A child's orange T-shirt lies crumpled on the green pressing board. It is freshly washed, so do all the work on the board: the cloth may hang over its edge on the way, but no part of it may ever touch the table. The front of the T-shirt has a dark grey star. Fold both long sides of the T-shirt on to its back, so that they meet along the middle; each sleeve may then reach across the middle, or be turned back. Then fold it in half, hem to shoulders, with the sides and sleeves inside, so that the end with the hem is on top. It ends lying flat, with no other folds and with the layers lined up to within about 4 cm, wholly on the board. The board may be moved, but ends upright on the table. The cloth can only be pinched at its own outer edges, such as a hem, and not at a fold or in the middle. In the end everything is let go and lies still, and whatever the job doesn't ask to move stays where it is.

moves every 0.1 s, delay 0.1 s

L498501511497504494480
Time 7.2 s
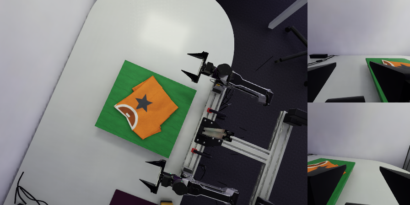C584 R541751328407504536536491593088 L488755188405503530530502595088

L496501524495508487480
L495502532493511483468
L495504535493512482478
L495507534492511481475
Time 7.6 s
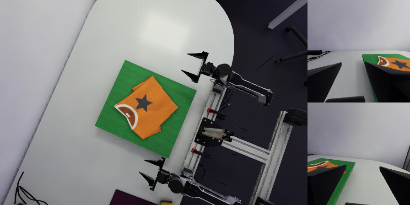C584 R541751328407504536536491593088 L486755195409518537538503592055

L496509534492510481485
L495511534491510481492
L495512534491510481500
L495515534491509481500
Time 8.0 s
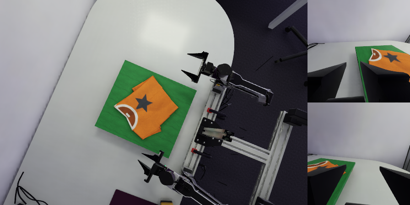C584 R541751328407504536536491593088 L484758207422545544550503586036

L496516534491509481500
L496519534491508481500
L496520533491507481500
L496520530491507482500
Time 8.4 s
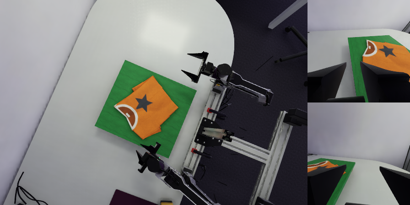C584 R541751328407504536536491593088 L481763218439566544558499582036

L497518526492506485500
L497515521494505488500
L500510514497503492500
L500508512497503494500
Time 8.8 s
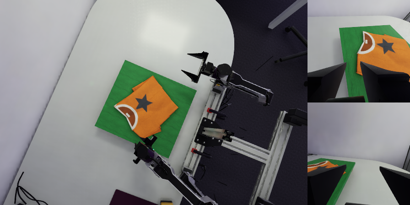C584 R541751328407504536536491593088 L480769225453578540562497578036

L501507511497503494500
L500506512497503494500
L501506511498503495500
L501506510498503495500
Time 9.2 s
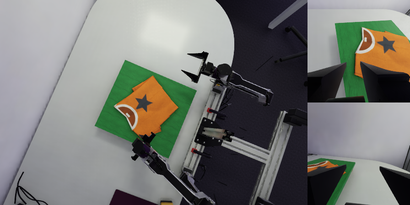C584 R541751328407504536536491593088 L479771228459583539563495577036

L501506509498502495500
L501505509498502496500
L501504508499502497500
L502502506499502498500
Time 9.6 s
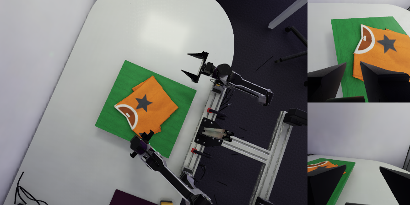C584 R541751328407504536536491593088 L479773230464586537564494576036

L502500504
L503499504
L503499503
L503499503
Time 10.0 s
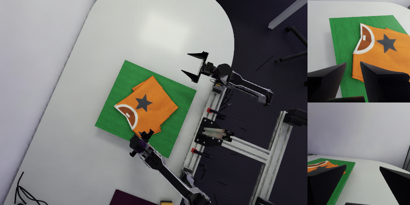C584 R541751328407504536536491593088 L479773231465586536565494576036

L502500503
L501499502
hold
hold
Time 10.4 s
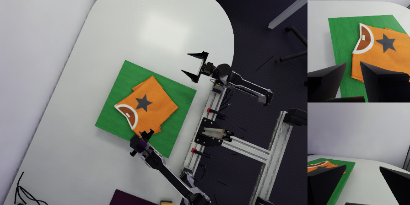C584 R541751328407504536536491593088 L479773231465586537565494576036

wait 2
L501508500
L501514501501500499500
L501516501
L502517499
L501511499
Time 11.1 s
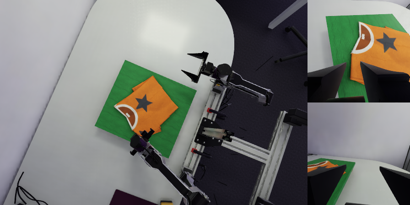C584 R541751328407504536536491593088 L479777232465586538566493575036

L500509499
L500509500
L500510500
L500510499
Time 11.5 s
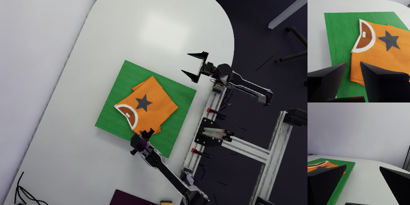C584 R541751328407504536536491593088 L479780232466586538566493575036

L500509500
L500506500500500500464
L500503499500500500464
L500502499500500500478
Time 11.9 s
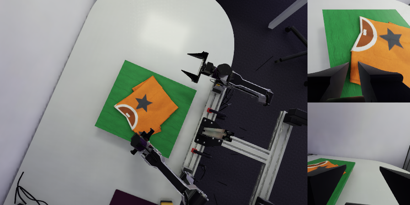C584 R541751328407504536536491593088 L480782232466586538566493575012

L500501500500499500490
L499501500500499500490
L500501500501500500490
hold
hold
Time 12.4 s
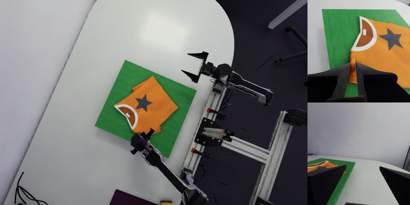C584 R541751328407504536536491593088 L480782232466586538566493575012

hold
hold
R490500499502496495489 L486499504499507501490
R480500499504491489489 L472498509499514501490
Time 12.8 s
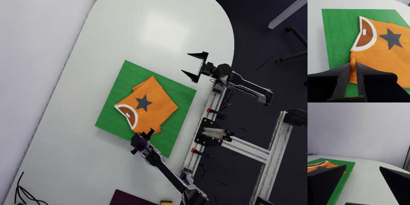C584 R540751327406504534534489593084 L479782233467586540569493572012

R482505501502494489493 L473499507499509500490
R481508505501495487488 L470500508499508500490
R477506501503492486488 L468499512499514501490
R482504502502494489493 L472499510499510501490
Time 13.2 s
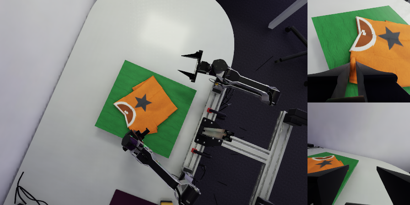C584 R533751327404516524520479596067 L469781237474586544582495557012

R480504502502494488488 L471500512499510502490
R477503501504491486488 L470500518498515503490
R481502500502493490493 L476501514499510502490
R480504501501494489488 L477502517499510502490
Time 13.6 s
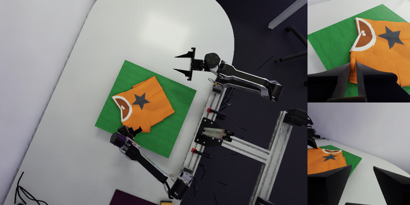C584 R526750327405527516508473596055 L459780243478586546590499544012

R477505499504491487488 L476502522498514503490
R481503499502493490493 L480501519499510502490
R479503499502492490490 L482501522500511503490
R475505498504489488491 L483501527499515505490
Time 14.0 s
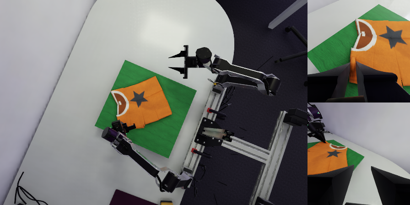C584 R519752327409540509495467594041 L453781249483586548596503529012

R469506498504486487495 L481501535499517507490
R467507498504485487500 L484502539499518508490
R466509499504485487500 L490502541500518508490
R466510499504485487500 L494503542500518508490
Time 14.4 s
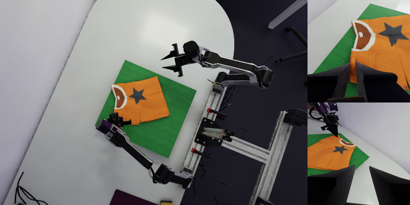C584 R509753326416553495471463588036 L447780261484585551599515506012

R466511498503485487500 L499502542500518508490
R465511498503485487500 L502502543501518509490
R465512498504485488500 L505502543502518509490
R465513498504485488500 L506502543502518509490
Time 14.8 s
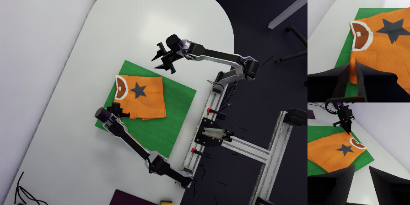C584 R497756325427567483448463577036 L446780276486582555595527483012

R477511498502491492500 L505503528501511505490
R475512498502490493500 L504503514501504501490
R471513496504486493500 L502502503
R463515497505483492500
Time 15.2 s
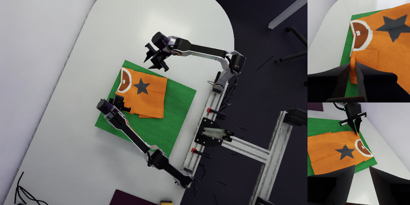C584 R490759325437574477435465567036 L448780284488581557592531475012

R462518496505483491500
R464519497504485492500
R468518497503487493500
R474517497502489494500
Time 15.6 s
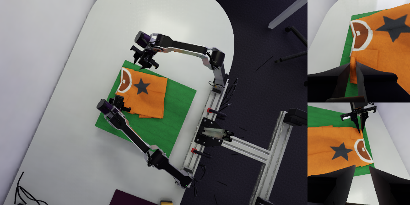C584 R476763324451581469418468547036 L448780284488581557592531475012

R483512498501494496500
R486510498501495497500
R488508498502494497500
R487506499502494498500
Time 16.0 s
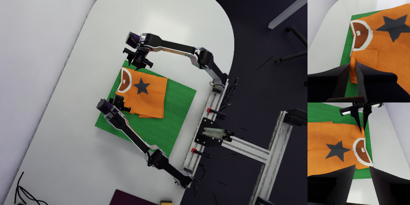C584 R471766323457584466413471539036 L448780284488581557592531475012

R489507499502496498500
R491507499501497498500
R492506498501496498500
R492506498501496498500
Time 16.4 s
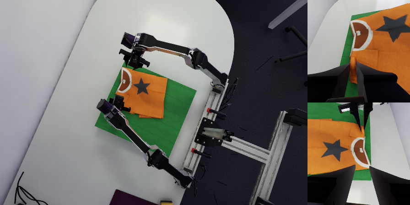C584 R468768323461586466410472534036 L448780284488581557592531475012

R491506499502496498500
R494505499501497498500
R496504499
R499503499
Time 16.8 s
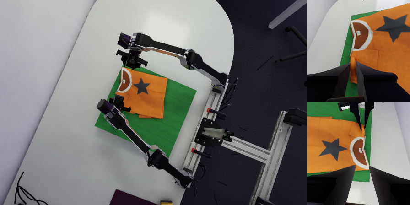C584 R466769323464587466408474531036 L448780284488581557592531475012

R500502499
hold
hold
L505500507500501500490
L509500512499503500490
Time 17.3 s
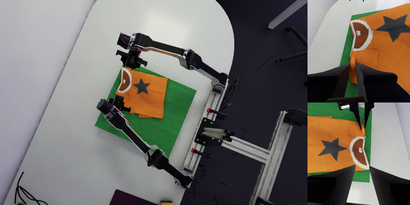C584 R466769323464587466408474530036 L448780284488581557592531475012

L510500514499503500490
L508500511
L507500508
L506500507500501500490
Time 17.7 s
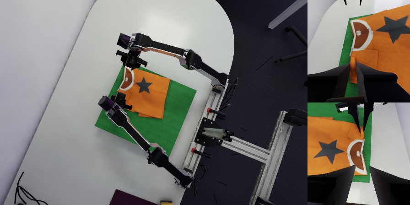C584 R466769323464587466408474530036 L450780287490581557591531472012

L506500508
L506500508500502501490
L506500508
L506500508
